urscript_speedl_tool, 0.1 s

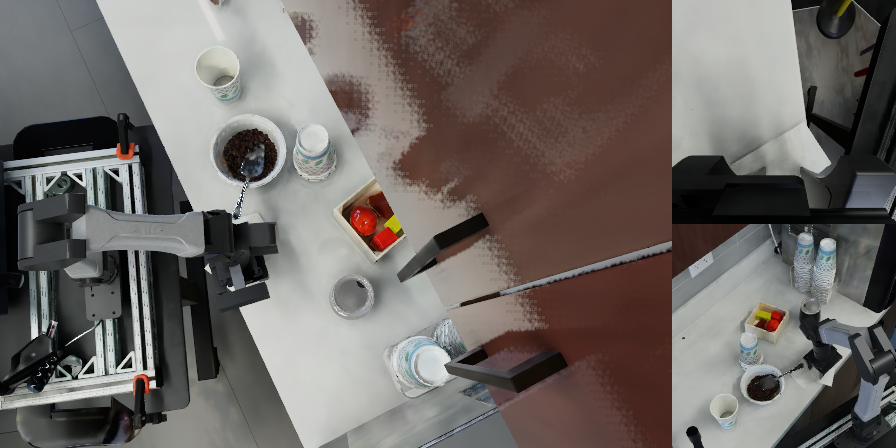R -189 1227 176, 5 98 -20, -95 -1 -30, 52. Camera 1246, 1 98 19, 100 -1 0

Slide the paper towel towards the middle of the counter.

speedl(in_tool([0.024, 0.039, -0.070, 0.30, -0.10, -0.05]), a=5)
rq_move(84)
